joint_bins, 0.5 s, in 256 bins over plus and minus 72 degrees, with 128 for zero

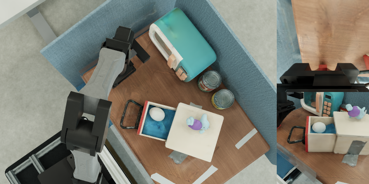R joints 40 119 80 -56 -3 34, 219 231 23, -10 -1 -99, 11 -99 0, 26. Camera 208 28 1029, 8 12 -99, 82 -57 0

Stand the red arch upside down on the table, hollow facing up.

135 107 102 163 147 124 54
